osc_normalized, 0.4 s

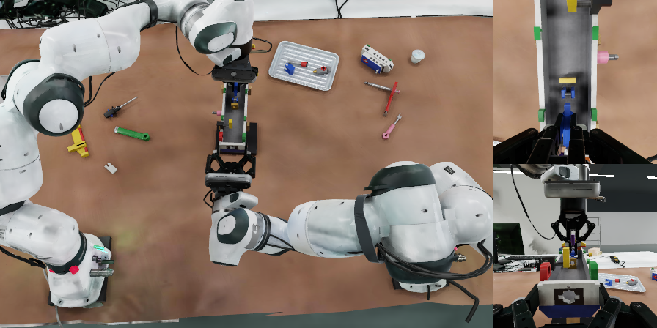R 264 35 235, 100 -8 1, -8 -100 0, 77. L 458 18 255, -3 3 -100, 8 100 2, 13. Camera -271 20 1221, 43 -2 -90, -4 -100 0

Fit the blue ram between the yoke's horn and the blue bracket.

[0.000, 0.000, 0.000, 0.000, 0.000, 0.000, 0.16, -0.036, 0.005, -0.003, -0.005, -0.009, -0.002, 1.00]
